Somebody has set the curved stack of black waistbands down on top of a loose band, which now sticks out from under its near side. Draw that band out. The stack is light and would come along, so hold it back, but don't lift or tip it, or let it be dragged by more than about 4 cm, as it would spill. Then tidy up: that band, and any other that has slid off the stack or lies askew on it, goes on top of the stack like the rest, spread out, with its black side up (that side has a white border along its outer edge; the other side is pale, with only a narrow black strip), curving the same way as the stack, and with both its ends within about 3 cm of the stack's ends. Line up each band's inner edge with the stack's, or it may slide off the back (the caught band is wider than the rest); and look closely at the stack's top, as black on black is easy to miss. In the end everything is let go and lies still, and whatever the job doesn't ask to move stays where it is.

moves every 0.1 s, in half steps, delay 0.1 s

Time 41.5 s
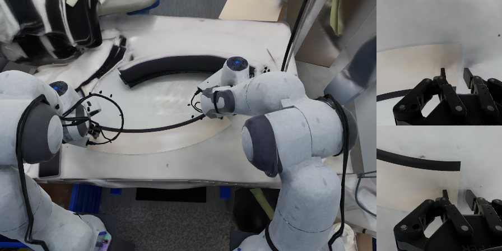C565 R544774392500600499577501564037e557630308 L409773365502600499403502525038e421615301

R498508502 L483518509501506506500
R496506503 L484514511501506506500
R498504502502500502487 L486512512503504506487
R501502504502500502487 L486512511503504506487
R503502504502500502478 L486512511503504506479
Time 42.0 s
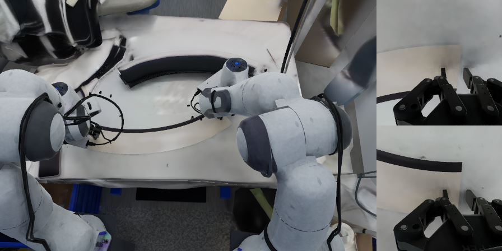C565 R543776392500600499577501564031e555630308 L409774365502600499403502526030e422616302

R503502504502500500490 L487512508501504504491
R502502502502500500486e489500498 L491510506501504504486
R502502500502500500495 L497506505500502502495
R502502498500500500490 L498502502500500500490
R499504496500500500495 L500500500500500500495
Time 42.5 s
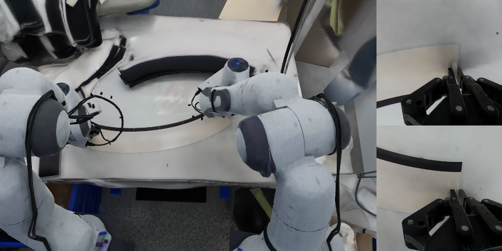C565 R544776393500600500577500564010e555631308 L407776366500600500404500528010e423617305

R499504496500500500489 L500502498500500500489
R499504496500500500491 L499502496500500500491
R499504496500500500491 L499502496500500500491
R501504496500500500491 L499502496498500500491
R501504496 L499502496
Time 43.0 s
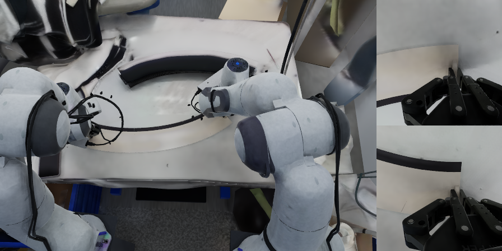C565 R544776393500600500577500564009e554631308 L407776366500600500404500528008e423617305

R501504496 L499502496
R501504496 L499502496
R501504496 L499502496
R501504496 L499502496
R501504496 L499502496
R503486493503502504491 L502484498504502497491
R507470491505502505491 L506468499508504497491
R514436486511504516491 L511434502516508489491
R521402480516504526491 L517400505525512482491
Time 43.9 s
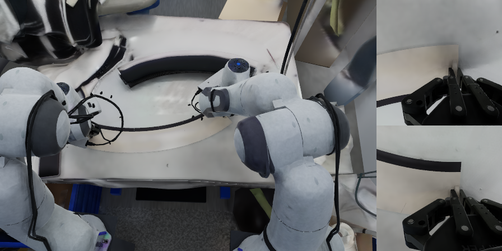C565 R544775393498600501577501564009e555630307 L407775367500600501404500528008e422616303

R528380473518500536491 L525380502534516470491
R533366466519496541491 L527372493536518460491
R535368464518492546491 L530380485537520451491
R534376462518490546491 L533390480536522449491
R535390464517486544491 L536402484536524449491
